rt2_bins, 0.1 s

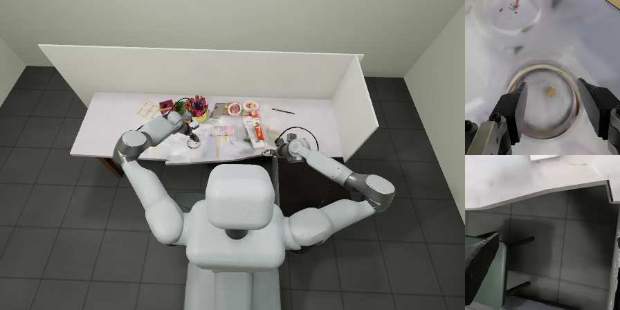R 507 -181 111, 31 32 -90, 9 -95 -30, 100. L 641 258 54, 23 -24 -94, -71 -70 1, 44. Camera -164 10 1328, 48 1 -88, 4 -100 1

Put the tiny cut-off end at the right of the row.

0 128 128 128 128 128 128 1 128 129 128 128 128 128 141
